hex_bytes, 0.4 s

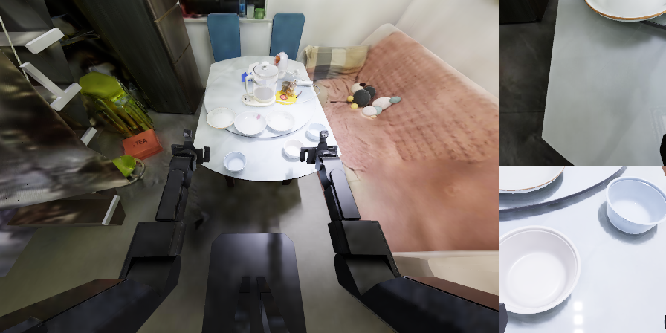R 297 522 390, 10 56 83, 99 -13 -3, 100. L -249 513 388, -10 54 84, 99 16 2, 99. Base. Camera 636, 0 87 50, 100 0 0

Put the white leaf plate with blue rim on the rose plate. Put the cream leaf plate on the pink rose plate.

80080080080080080001A800800800800800800019900831800
